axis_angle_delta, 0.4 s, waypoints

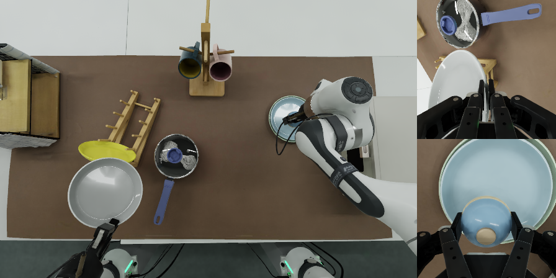R 618 -347 85, 2 0 -100, 28 -96 0, 65. L 290 249 321, 45 -5 -89, -82 39 -43, 8. Camera 453 -2 879, 11 0 -99, -1 -100 0

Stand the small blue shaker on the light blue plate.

right position: 1.5 -1.3 -5.2; rotation: -0.23 0.69 -0.69 2.2; gripper: 2.4
left position: -4.7 4.4 -0.7; rotation: -0.53 0.48 -0.70 24.5; gripper: 0.0
